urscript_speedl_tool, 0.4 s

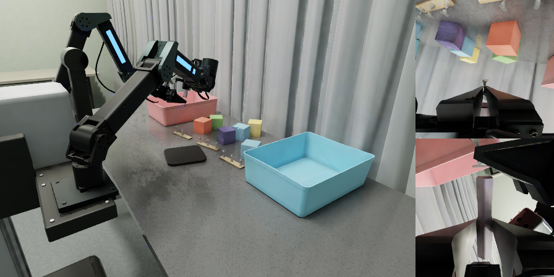R -92 237 1176, -49 19 85, -85 -30 -42, 20. L -109 309 1154, 86 46 21, -34 23 91, 5. Camera 470, 0 39 92, 100 1 0

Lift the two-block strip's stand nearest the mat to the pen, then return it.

speedl(in_tool([0.000, 0.000, 0.000, 0.00, 0.00, 0.00]), a=5) # right
rq_move(255) # right
speedl(in_tool([0.040, 0.003, -0.006, 0.00, -0.01, 0.00]), a=5) # left
rq_move(255) # left
